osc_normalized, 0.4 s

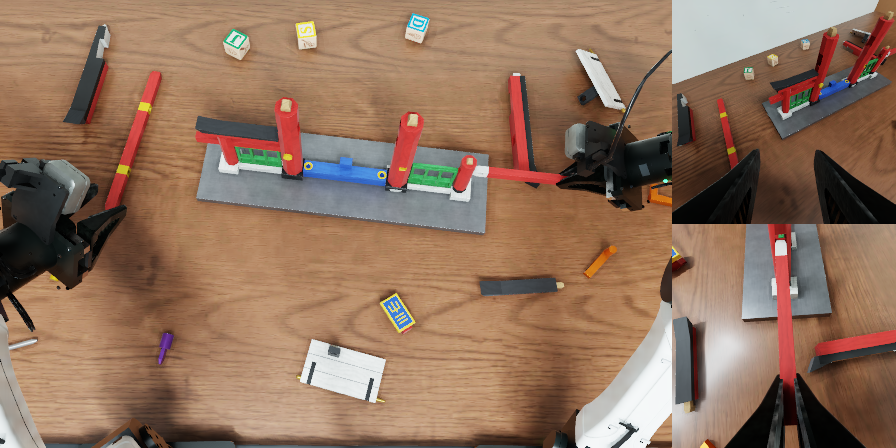R 381 -290 91, 7 69 -72, 99 -12 -1, 9. L 288 293 219, 70 -51 -50, -59 -81 0, 44. Camera 31 37 885, 33 -1 -94, 1 -100 1

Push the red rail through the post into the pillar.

[0.002, -0.006, 0.003, -0.001, 0.002, -0.004, 1.00, 0.000, 0.000, 0.000, 0.000, 0.000, 0.000, 0.04]
